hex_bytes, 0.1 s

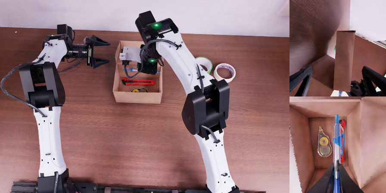R -12 657 445, -27 96 12, 9 -10 99, 9. L -169 717 574, 93 30 19, 20 -88 44, 79. Camera 802, 0 89 45, 100 0 0

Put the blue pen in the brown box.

7FC7F38288147FE7F4FFF800800800800800800251
